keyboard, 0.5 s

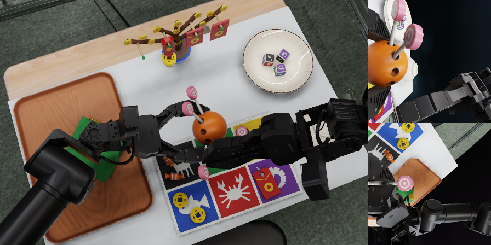R 50 702 120, -85 51 -15, -51 -70 50, 5. L 59 758 194, 96 21 18, 18 0 -98, 76. Camera 877, 0 96 26, 100 0 0

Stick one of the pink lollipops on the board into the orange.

R> d5 f7 w12 x5 L> x41
